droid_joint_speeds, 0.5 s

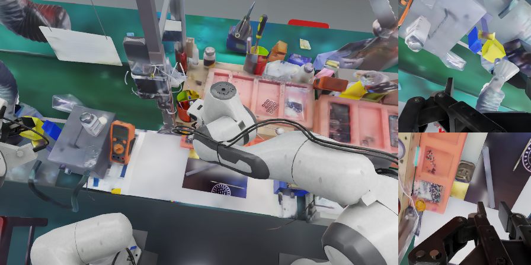R joints 40 9 6 -122 6 133 -67, 388 65 180, -6 8 -100, -96 -29 3, 23. L joints 25 -64 16 -154 15 118 -3, 244 600 424, 38 26 -89, -57 82 0, 87. Camera -12 38 1136, 42 6 -90, 15 -99 0

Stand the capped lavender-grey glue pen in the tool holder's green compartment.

[0.23, 0.25, 0.03, 0.22, -0.45, -0.27, 0.39, 0.73, 0.00, 0.00, 0.00, 0.00, 0.00, 0.00, 0.00, 0.00]
